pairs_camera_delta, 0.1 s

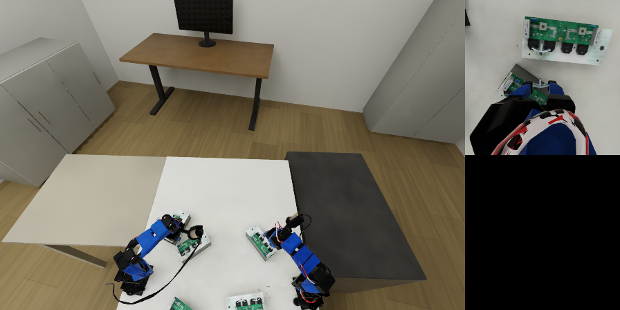R 140 324 733, -12 54 83, 58 72 -38, 31. L -205 310 754, 1 62 78, 29 -75 59, 24. Camera 876, 1 -64 -77

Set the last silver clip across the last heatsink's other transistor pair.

R: position x=+0 y=+0 z=+0 rotation rx=+0.0 ry=+0.1 rz=+0.0 | L: position x=-7 y=-16 z=+14 rotation rx=+0.0 ry=+1.0 rz=+1.6 grip=-12
